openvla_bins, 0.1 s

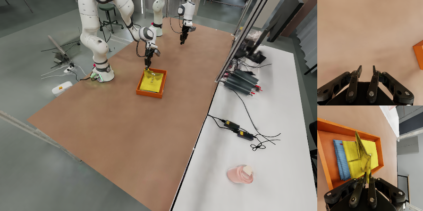R -108 -340 1173, -15 98 10, -20 7 -98, 12. L 264 -696 1401, -12 73 68, -59 49 -64, 40. Camera 877, 5 -58 -81

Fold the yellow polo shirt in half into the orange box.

128 128 128 128 128 128 13 139 113 138 134 133 132 116
